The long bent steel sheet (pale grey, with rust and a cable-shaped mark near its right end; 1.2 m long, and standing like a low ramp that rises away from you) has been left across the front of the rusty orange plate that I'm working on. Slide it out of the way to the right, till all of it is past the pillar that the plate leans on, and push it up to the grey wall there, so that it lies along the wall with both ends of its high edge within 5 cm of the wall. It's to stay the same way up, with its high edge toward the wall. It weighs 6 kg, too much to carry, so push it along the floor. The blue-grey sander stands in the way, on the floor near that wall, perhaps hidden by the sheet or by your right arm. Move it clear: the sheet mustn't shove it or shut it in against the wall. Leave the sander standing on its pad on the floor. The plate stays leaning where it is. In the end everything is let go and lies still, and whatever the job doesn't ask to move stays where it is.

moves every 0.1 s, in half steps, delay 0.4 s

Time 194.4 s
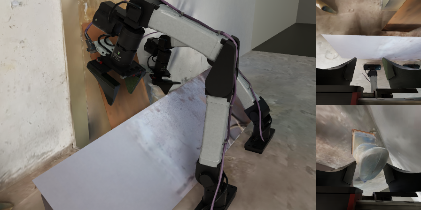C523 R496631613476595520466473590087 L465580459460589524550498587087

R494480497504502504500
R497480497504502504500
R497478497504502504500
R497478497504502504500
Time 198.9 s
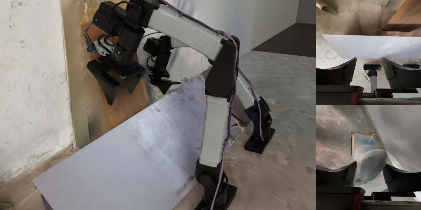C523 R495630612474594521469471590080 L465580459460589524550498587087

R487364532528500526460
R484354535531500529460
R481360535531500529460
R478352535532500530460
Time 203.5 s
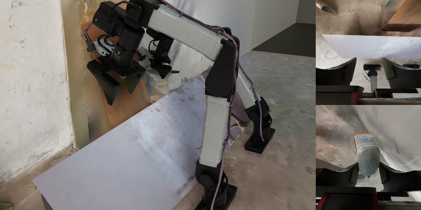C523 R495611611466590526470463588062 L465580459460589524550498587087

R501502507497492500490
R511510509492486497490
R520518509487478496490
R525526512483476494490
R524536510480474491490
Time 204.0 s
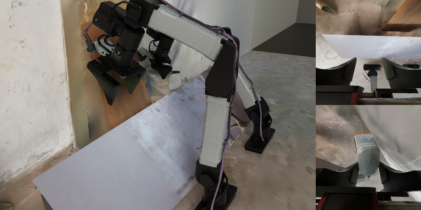C523 R495611611467591526469464588062 L465580459460589524550498587087

R521540505476472490490
R517552500473468490490
R516564493469468488490
R513574485469474488490
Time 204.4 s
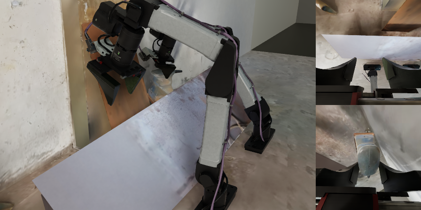C523 R500611612468593520461468586062 L465580459460589524550498587087

R509574480472480488490
R503562477476486493490
R499562479479490495490
R497566480479494495490
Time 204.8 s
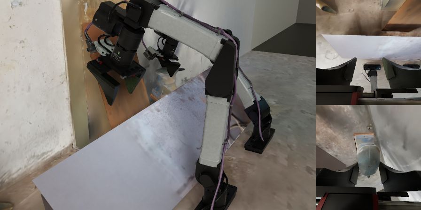C523 R504612616469594512450474583062 L465580459460589524550498587087

R497566480480496497490
R497552483483496500490
R493544487486498503490
R492532489489498505490
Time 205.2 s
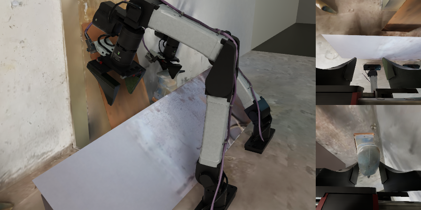C523 R505617615472596507446478581062 L465580459460589524550498587087

R493522487490498507490
R496516484489498505490
R499506482489498505490
R497504480489498505490
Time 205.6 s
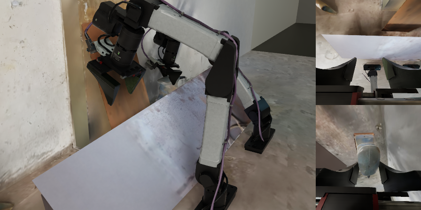C523 R505623615475597505445481581062 L465580459460589524550498587087

R497504480489498505490
R497504480489498505490
R497504480489498505490
R497504480489498505490
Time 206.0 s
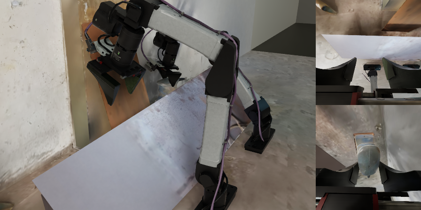C523 R505624616475597505445481581062 L465580459460589524550498587087

R497504480489498505490
R497504480487498504490
R497502480489498503490
R500502483490500501490
R503502486493500498490
R504502487
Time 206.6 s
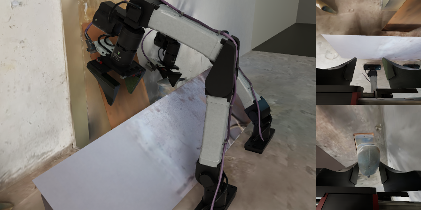C523 R504624615473596504445481581062 L465580459460589524550498587087

R504502487
R504502487
R506502489
R506502489
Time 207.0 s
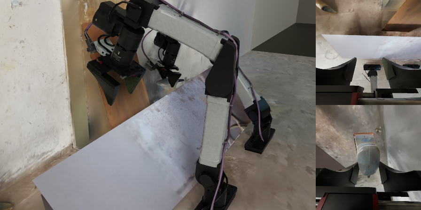C523 R504624614471596502445482581062 L465580459460589524550498587087

R504502490
R504502490
R504502490
R504502490
R504502490496500499527
R504502490496500499527
R504502490494500497524
R509530489489500491500
R512572486483502483500
R519594482478502477500
R519596482478502477500
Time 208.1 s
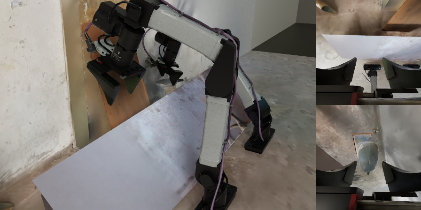C523 R503615615465593507446473580087 L465580459460589524550498587087

R517600486483502474500
R516604490489504472500
R516604493492504472500
R517600500498506469500
R514596500502506470500
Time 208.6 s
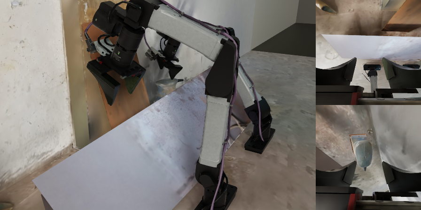C523 R502613615462592509447470579087 L465580459460589524550498587087

R514594497502506470500
R517592495498506472500
R518586496493506473500
R521584493491508473500
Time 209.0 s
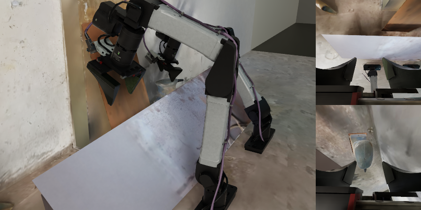C523 R501616617465593513446469578087 L465580459460589524550498587087

R521584493491508473500
R521584493489506474500
R521584493489506474500
R520584492489506474500
